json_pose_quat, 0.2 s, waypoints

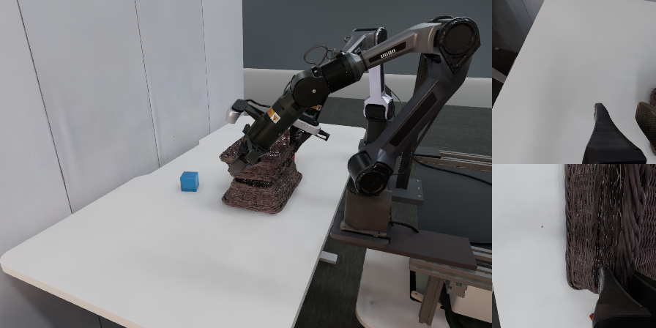R 224 44 147, 33 9 -94, 94 0 33, 13. L 269 379 216, 63 16 -76, 25 -97 1, 36. Camera -13 976 505, 36 -84 -40, -92 -39 -1
{"right": {"position": [0.224, 0.044, 0.147], "rotation": [0.086, 0.691, 0.702, 0.152], "gripper": 0.013}, "left": {"position": [0.269, 0.379, 0.216], "rotation": [0.040, -0.931, -0.122, -0.341], "gripper": 0.036}}

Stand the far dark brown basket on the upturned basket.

{"right": {"position": [0.225, 0.046, 0.153], "rotation": [0.089, 0.689, 0.702, 0.157], "gripper": 0.000}, "left": {"position": [0.269, 0.379, 0.215]}}
